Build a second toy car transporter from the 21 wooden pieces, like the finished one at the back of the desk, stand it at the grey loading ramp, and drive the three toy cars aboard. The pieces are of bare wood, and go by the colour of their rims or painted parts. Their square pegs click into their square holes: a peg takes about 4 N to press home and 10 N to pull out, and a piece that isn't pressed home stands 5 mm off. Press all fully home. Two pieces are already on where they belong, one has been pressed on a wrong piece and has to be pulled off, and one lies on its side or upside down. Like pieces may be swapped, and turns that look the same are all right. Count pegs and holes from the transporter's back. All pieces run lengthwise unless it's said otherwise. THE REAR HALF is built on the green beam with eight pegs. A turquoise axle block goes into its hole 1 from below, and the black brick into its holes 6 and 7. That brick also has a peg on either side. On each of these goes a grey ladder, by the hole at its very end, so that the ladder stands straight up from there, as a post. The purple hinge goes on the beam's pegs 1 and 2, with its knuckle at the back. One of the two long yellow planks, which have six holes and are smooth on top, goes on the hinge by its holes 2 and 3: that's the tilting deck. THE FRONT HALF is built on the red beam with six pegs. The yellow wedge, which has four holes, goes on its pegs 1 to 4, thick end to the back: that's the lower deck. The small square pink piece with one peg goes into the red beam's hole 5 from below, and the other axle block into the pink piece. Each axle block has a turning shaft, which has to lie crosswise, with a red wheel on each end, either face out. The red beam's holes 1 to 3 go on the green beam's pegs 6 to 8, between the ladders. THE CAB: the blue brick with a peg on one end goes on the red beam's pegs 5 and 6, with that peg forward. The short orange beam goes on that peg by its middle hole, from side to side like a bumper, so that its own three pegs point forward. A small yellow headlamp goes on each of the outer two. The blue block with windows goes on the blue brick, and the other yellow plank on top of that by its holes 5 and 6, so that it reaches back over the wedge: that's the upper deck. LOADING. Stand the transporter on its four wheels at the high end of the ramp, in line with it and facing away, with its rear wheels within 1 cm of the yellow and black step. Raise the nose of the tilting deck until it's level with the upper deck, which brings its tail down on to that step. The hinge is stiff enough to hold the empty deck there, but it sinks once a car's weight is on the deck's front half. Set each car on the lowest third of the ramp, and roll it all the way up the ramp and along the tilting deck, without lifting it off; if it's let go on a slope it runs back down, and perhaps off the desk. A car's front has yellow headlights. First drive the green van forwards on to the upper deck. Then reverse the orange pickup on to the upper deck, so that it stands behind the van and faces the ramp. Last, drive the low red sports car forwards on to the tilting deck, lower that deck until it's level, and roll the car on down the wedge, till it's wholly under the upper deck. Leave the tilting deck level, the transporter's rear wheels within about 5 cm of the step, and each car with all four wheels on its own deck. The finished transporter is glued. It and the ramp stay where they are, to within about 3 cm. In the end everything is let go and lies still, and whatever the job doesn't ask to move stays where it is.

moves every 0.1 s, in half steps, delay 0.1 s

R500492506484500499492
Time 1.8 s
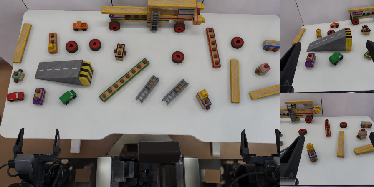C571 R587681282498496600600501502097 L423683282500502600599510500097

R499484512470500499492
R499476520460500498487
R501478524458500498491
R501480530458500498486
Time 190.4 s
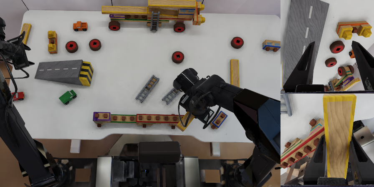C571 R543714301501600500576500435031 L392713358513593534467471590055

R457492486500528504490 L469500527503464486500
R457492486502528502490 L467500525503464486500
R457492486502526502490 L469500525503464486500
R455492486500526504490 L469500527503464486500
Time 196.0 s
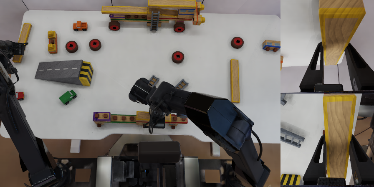C571 R512721300498600501499501400031 L367738381504587550400500509031

R504504498
hold
hold
hold
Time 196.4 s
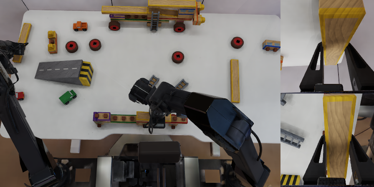C571 R512722300498600500499500400031 L367738381504586550400499509031

R504512496500500496490
R508522494498500494490
R510530492496500492490
R512536493496500492490
R512534493498500496490
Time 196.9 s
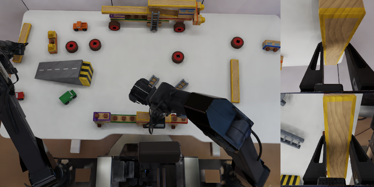C571 R512722300498600501499501400031 L367738381504586550400499509031

R512532493500500502490
R512530491494500500490
R512530491486500493490
R512528493489500479490
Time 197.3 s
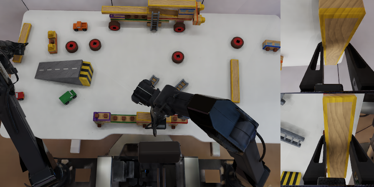C571 R512723300494600502499502400031 L367738381504586550400499509031

R514526493491500470490
R514524493499500474490
R512522493503500486490
R510524492500500496490
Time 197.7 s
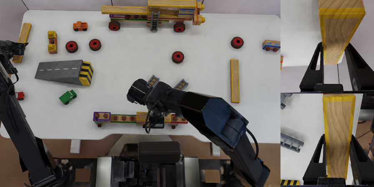C571 R512723300503600500498500400031 L367738381504586550400499509031

R510524492496498502490
R506516494494500502490
R504506498496500500490
R502502500498500500490
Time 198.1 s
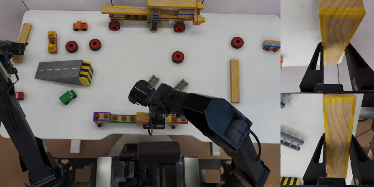C571 R512723300499600501499501400031 L367738381504586550400499509031

R500498502
hold
hold
hold
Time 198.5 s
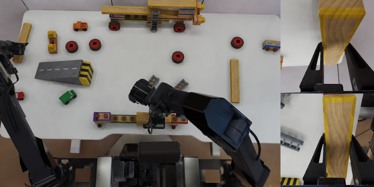C571 R512723300499600500499500400031 L367738381504586550400499509031

hold
R500500498502500500518 L502488500
R500500498502500500518 L504474500500502500490
R500468500502498500517 L506464502
R498438502502494502500 L502458504
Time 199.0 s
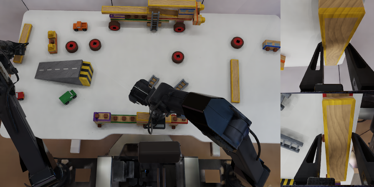C571 R513723299501600499499499400047 L368738380505588548400501509031

R494446504504496504500 L498462510504502502490
R502464506504482506500 L501458512506506504490
R514478503504468502500 L510458510508508504490
R520484503504464500500 L524462507506510502490
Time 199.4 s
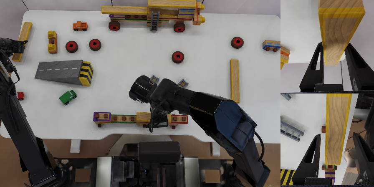C571 R514715299500600500510500400049 L370733380506588547401501512031

R522484503504464500500 L532456507506512504490
R522488505504464500505 L534456508506512504490
R522490505504464500505 L534458508506512504490
R520492505504464500505 L532462505506514502490
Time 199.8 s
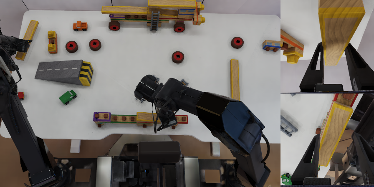C571 R518714299501600501537501407052 L376729380509588547402500519031

R522492503504464500500 L534464504506514502490
R522492503504464500500 L534466504506512502490
R522492505504464500500 L536464504506512504490
R520494505504464500500 L534464504506514504490
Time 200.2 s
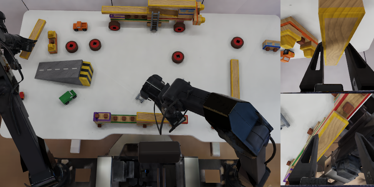C571 R523713299502600503561501421055 L384726379513588546404500527031

R520494505504464500500 L534464504506514502490
R522494503504464500500 L534468502506512502490
R522494505504464500500 L534470500506512502490
R522494505504464498500 L534468498506514502490
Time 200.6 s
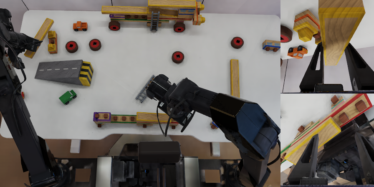C571 R527712300502600505581501441055 L391723378516588545407499536031

R522494505504466498500 L532468499506514502490
R520496505504464498500 L532468497506512502490
R522494505504464498500 L534468498506512502490
R522496503504464498500 L536470496506514502490
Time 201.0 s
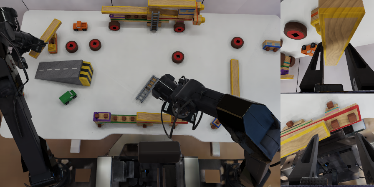C571 R531712300503600506594499466055 L398720376520588543410499544031

R522496503504464498500 L534470496506514502490
R522496505504464498500 L534472494506512502490
R522496505502466498500 L534470494506512502490
R522496505502466498500 L534470494506514502490
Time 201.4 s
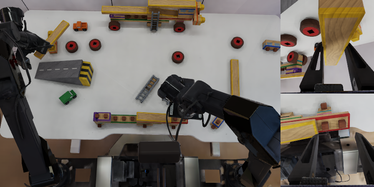C571 R535711300504600508600497493055 L405718374523588541414499551031

R520496505504464496500 L534470496506514500490
R522496503504464496500 L534472492506514500490
R520498503502464496500 L535474490506514502490
R522498505502464496500 L535474488506514502490
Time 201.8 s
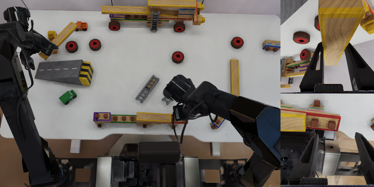C571 R540711300505599510598493520055 L413716371527588539419498559031

R522498505502464496500 L535472490506514500490
R522498503502466496500 L535474488506514500490
R522498503502466496500 L535474486506514500490
R522498505502464496500 L537476484506514500490
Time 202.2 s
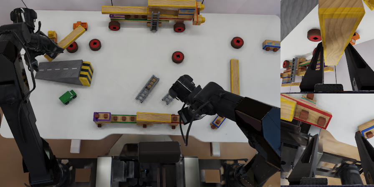C571 R544711301506599511588490546055 L420714368530588536425498566031

R522498505502464496500 L535474484506516500490
R522498505502464496500 L537474482506516500490
R522500503502464496500 L537476482506516500490
R522500503502466494500 L537476480506516500490
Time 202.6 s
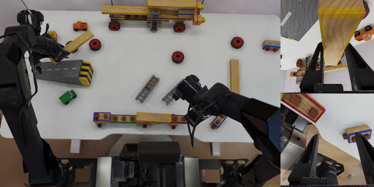C571 R548711301507599512571487569055 L427712363534588533432498574031

R522500503502466494500 L537478480506516500490
R522500505502464494500 L537478478506516500490
R522500505502464494500 L537478476506516500490
R522500505500466494500 L537478474506518500490
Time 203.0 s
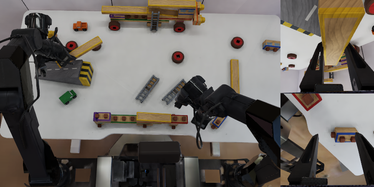C571 R552712301509599514549484586055 L434711357537588529441499581031

R522500503500466494500 L537476472506518500490
R524500505500466494500 L535478470506518500490
R522500503500464494500 L535480468506518498490
R522502505502466494500 L538482466504518498490
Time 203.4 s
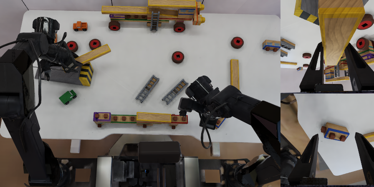C571 R557712301510598514523484596055 L442709350540588524451499587031

R522502503500466494500 L538482466504518498490
R524502503500466494500 L536482462504520498490
R524502505500466494500 L534484459506520498490
R524502505500464492500 L534484457504520498490
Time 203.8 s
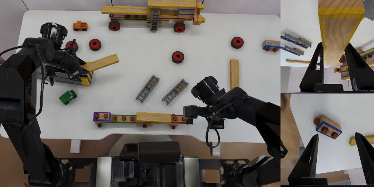C571 R561713301511598515496485599055 L449709342543588518463500593031

R522502505500466492500 L536484456504522498490
R522502503500466492500 L534486453504522498490
R522502503498466492500 L532488449504522498490
R522504503498466492500 L530488449504522498490
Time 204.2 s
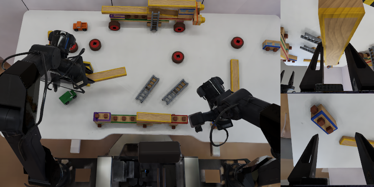C571 R566714301513598517468488594055 L455708332546588511477500597031

R522504505498466492500 L530488447504522498490
R524504503498466492500 L526492449502522498490
R522504503500470494500 L522494455502520496490
R514504503502482496500 L515494471504512496490
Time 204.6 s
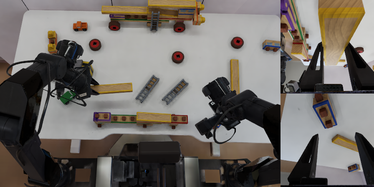C571 R570715302515597517444494583055 L461708321547588502492502600031

R514502503500482496500 L511496478504508498490
R514504505500478496500 L509496482506506498490
R514504505500482496500 L509498482504506498490
R508502502500488498500 L506496490504504498490
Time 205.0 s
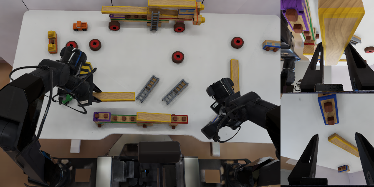C571 R573716302516597518432498573055 L463710315548588499497503600031

R506504502502492498500 L504496496506504498490
R506510504502492498500 L502498496506502498490
R506512502502492498500 L502500494506502498490
R506514502502492498500 L502500496506502498490
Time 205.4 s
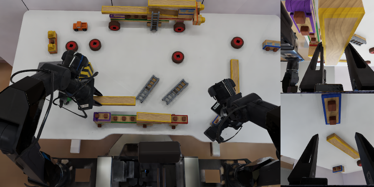C571 R574718302516597519426499568055 L463711312548588497499503600031

R506514502500492498500 L502500496
R506510502 L502496500
R502506502 L502492504
L502490508506500496490
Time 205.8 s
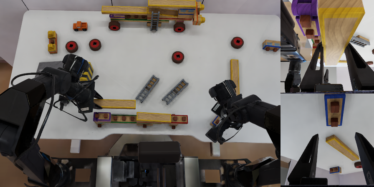C571 R575720302516597519423500564055 L463712310548588497500503600031

L502490510
L500494506
L500496504
L500496504
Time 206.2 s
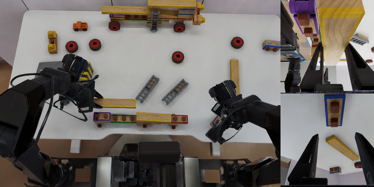C571 R575720302516597519424500564055 L464711311549587499500501600031

hold
hold
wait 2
R502524500 L501504476
R504550500 L500510452
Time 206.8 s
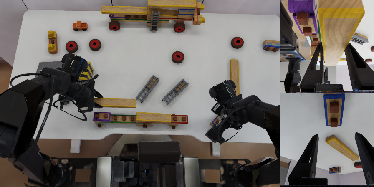C571 R575720302516597520424499564055 L464711311549587500500500600031

R506564494 L499510444
R506558492 L500510456
R504546492 L501508468
R504532494 L501506478
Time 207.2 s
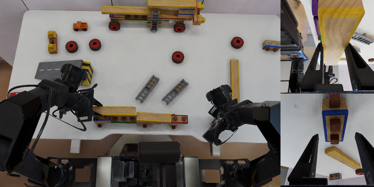C571 R575731302516597520424499564055 L463713303550587500500500600031

R504526496 L501506488
R502522498 L500506496
R502518498 L500508496
R502514498 L500508496
